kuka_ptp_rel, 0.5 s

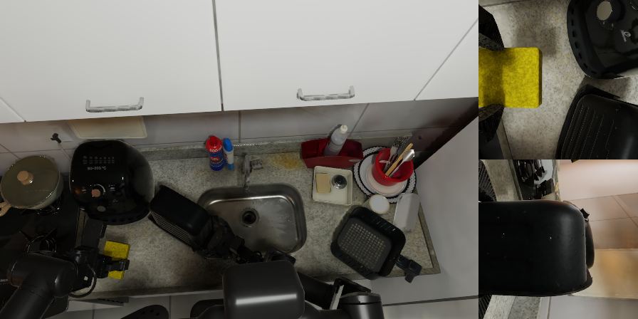R joints -12 -18 64 -87 -20 -15 -4, 358 190 129, 56 83 -5, 82 -56 -9, 92. L joints -53 122 -61 -137 106 54 8, 239 428 235, 26 -6 -97, -24 -97 -1, 65. Camera 40 38 1377, 42 -2 -91, -6 -100 0

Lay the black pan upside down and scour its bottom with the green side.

R: PTP_REL {A1 -1.58, A2 -0.08, A3 0.81, A4 1.04, A5 -4.52, A6 0.26, A7 7.95}
R: GRIP(78.3)
L: GRIP(53.5)
